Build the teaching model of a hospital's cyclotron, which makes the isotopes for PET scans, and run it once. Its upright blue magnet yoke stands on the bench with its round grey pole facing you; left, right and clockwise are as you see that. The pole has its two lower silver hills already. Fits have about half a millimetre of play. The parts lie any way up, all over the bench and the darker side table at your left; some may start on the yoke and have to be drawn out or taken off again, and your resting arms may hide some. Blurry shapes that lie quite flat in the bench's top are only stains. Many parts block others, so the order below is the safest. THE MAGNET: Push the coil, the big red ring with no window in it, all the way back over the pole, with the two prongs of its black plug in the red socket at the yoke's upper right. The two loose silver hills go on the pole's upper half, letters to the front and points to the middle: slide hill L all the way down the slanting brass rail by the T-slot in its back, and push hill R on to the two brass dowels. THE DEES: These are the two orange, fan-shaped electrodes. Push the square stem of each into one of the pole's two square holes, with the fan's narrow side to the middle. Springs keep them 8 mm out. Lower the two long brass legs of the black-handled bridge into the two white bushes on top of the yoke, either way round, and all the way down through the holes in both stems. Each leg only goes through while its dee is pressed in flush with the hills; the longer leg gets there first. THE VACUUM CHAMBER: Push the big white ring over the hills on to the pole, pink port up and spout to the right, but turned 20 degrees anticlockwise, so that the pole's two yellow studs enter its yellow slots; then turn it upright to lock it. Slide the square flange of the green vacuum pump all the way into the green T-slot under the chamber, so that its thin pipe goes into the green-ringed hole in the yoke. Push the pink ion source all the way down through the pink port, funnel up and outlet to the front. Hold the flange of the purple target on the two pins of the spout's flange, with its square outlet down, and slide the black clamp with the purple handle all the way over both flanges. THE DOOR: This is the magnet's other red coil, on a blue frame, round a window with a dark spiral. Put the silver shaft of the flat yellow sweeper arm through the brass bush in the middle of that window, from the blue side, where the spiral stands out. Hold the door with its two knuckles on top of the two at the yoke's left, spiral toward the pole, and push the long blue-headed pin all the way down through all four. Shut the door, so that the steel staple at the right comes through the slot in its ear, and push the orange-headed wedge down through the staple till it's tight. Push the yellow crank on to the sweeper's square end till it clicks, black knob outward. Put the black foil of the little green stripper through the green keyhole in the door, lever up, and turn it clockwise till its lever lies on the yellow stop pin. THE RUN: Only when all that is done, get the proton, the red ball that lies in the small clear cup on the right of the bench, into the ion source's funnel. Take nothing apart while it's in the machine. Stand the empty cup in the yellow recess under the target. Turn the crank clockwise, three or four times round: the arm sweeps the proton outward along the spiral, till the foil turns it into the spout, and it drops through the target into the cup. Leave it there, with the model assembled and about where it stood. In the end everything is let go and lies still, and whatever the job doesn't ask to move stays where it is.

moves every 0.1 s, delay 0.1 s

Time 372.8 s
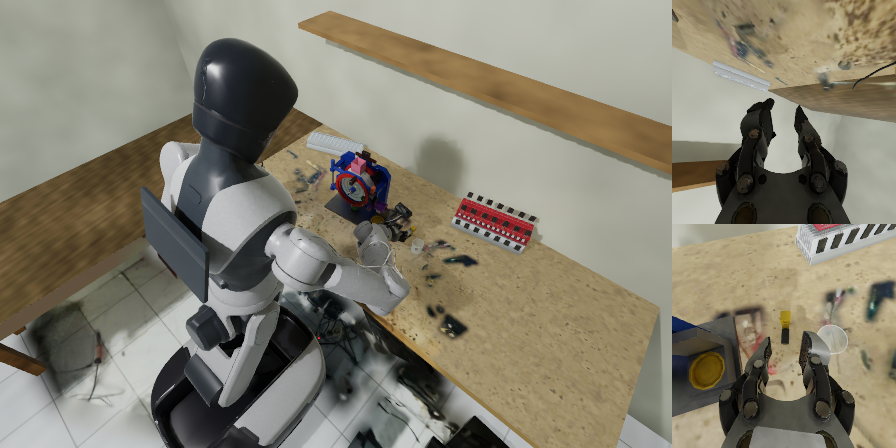C550 R575771471570548553560501420040e537709364 L418745524525572565405530503026e365720418

L466509507494493499500
L466508508494493499500e502502503
L465508508493493499500
L466507509494492499500
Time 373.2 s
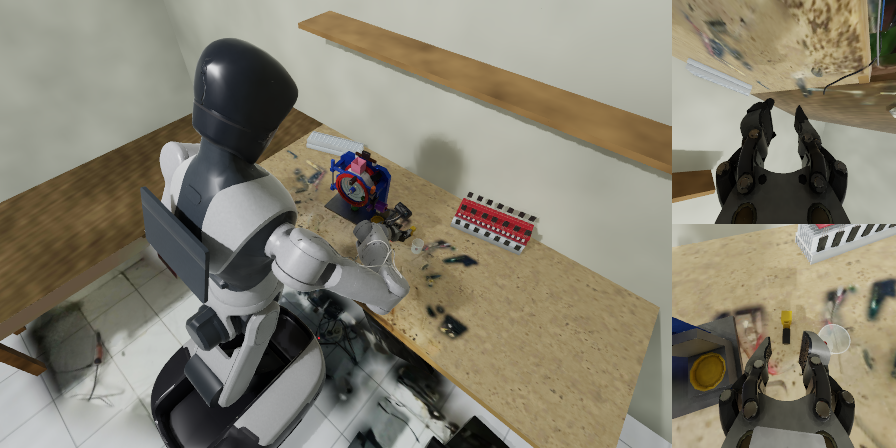C550 R575771472570548553560501420040e537709365 L404749527520578559406531490026e365720419

L466507508494492499500
L466507507493492498500
L466507507493493499500
L466506508494493499500e480494514
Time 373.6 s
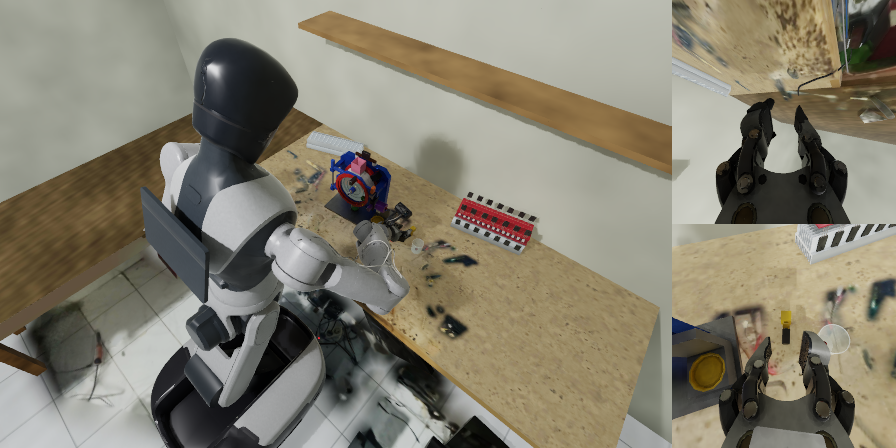C550 R575771472570548553560501420040e537709365 L391752529515583553408532477026e363721423

L465506507493492499500e477492515
L463507505493492500500
L465507505493492499500
L465506506492492498500e479490516
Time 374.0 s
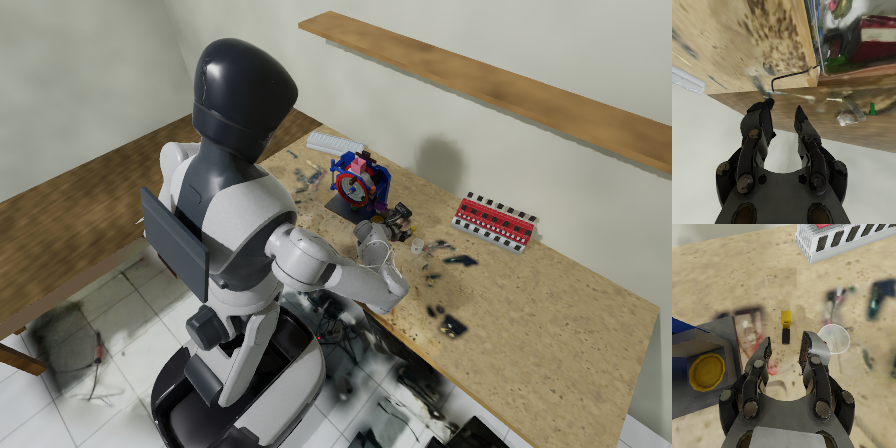C550 R575771472570548553560501420040e537709365 L377755532511588546412530464026e356718429

L466505506492492499500e475487517
L463506504492492500500
L464506504492491499500
L465505505492491499500e479485516
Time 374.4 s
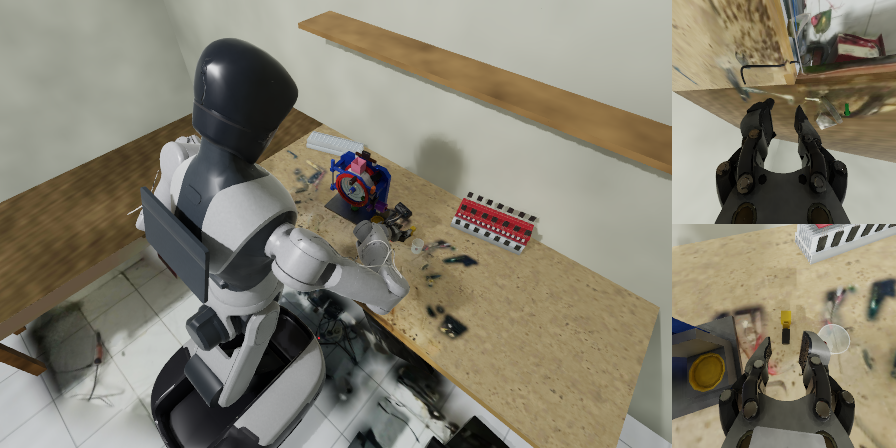C550 R575771472570548553560501420040e537709365 L363757534508593536418527450026e349714435

L466504505492491499500e476480518
L461505503491491500500
L464505503491491500500
L465504504491490499500
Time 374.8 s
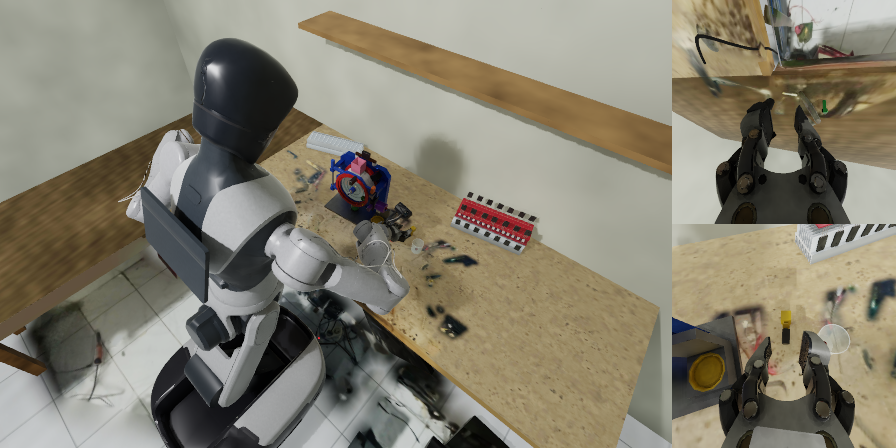C550 R575771472570548553560501420040e537709365 L349759536506597526426521436026e341708443

L465504505491490499500e481476522
L469503505492491499500e481474520
L466504502491491501500
L468506502491490501500
